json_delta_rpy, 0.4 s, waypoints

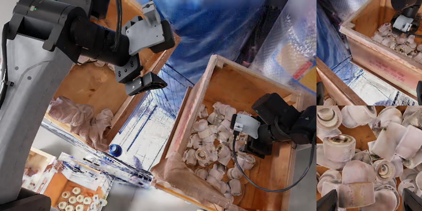R 256 -110 4, 9 29 -95, 94 -34 -1, 68. L 341 174 310, 18 -72 -68, -98 -16 -8, 98. Camera 62 178 704, 42 -1 -91, -1 -100 1

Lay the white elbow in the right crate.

{"right": {"position": {"x": -11.5, "y": -12.1, "z": 111.7}, "rotation": {"roll": -0.2, "pitch": -0.2, "yaw": -0.1}}, "left": {"rotation": {"roll": 0.0, "pitch": -0.1, "yaw": 0.1}, "grip": 1.00}}
